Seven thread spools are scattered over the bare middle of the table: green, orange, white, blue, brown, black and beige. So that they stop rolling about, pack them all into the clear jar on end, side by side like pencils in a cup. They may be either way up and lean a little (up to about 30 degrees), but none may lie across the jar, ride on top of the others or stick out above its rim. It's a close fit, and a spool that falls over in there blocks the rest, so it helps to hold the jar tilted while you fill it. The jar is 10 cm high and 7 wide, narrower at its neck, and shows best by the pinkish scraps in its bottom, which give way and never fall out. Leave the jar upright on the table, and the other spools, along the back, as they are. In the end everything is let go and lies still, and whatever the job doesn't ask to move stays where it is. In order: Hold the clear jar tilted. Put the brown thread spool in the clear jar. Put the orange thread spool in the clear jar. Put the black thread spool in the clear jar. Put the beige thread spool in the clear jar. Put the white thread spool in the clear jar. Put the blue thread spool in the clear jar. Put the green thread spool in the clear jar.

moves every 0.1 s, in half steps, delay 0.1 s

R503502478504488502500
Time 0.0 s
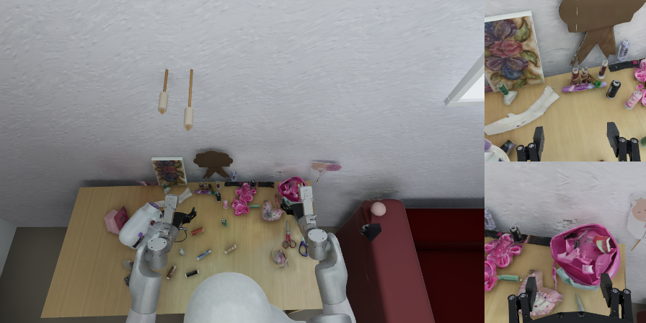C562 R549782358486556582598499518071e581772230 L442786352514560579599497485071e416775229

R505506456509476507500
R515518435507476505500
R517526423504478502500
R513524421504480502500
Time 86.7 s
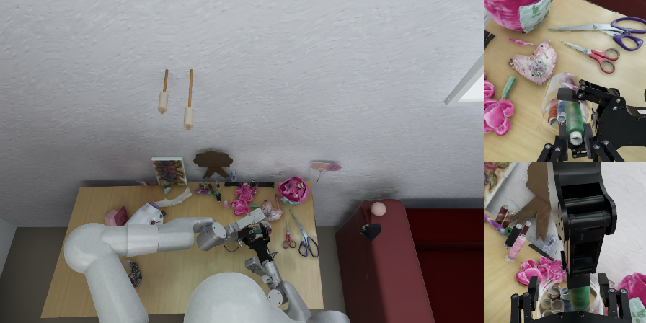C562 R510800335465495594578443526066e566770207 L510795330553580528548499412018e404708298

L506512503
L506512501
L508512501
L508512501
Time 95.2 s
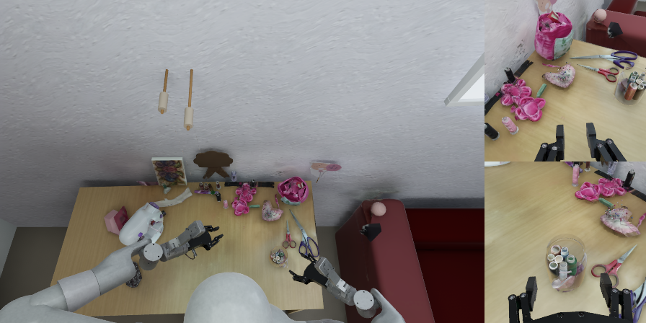C562 R549796300431546556563499578071e615713204 L478778326577547542548500412025e372709256

hold
hold
hold
hold
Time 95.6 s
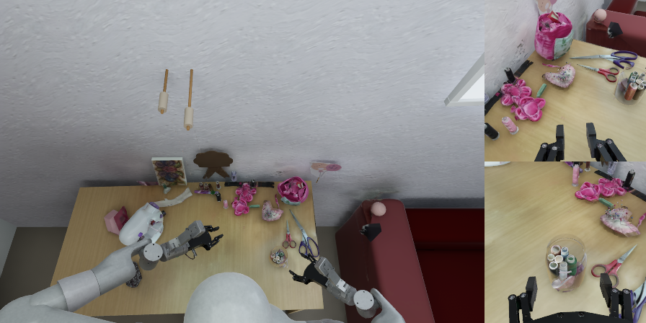C562 R549796300431546556563499578071e615713204 L478778326577547542548500412025e372709256

done
